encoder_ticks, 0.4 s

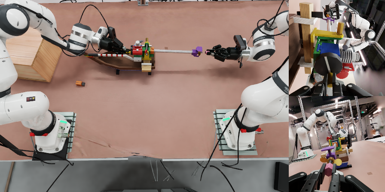R joints -19 31 -2 -136 73 82 -153, 400 -388 153, 5 100 5, 96 -3 -27, 17. L joints 13 50 -34 -111 -66 100 51, 402 97 171, -46 -88 9, 16 1 99, 13. Camera -225 8 1027, 37 -1 -93, -2 -100 0
1833,2396,2025,495,2877,2986,303,17,2199,2619,1664,787,1299,3190,2626,13

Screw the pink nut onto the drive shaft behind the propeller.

1837,2392,2032,488,2886,2995,305,0,2198,2622,1663,787,1301,3185,2626,0
